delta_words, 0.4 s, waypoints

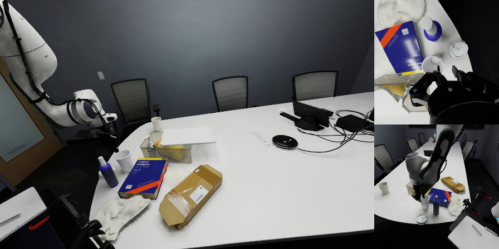R -469 445 629, 9 100 -4, -94 9 33, 44. Camera 590, -5 46 89, 99 11 0

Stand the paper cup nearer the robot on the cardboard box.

R right 9 down 41 away 5 tipright 1 open 1
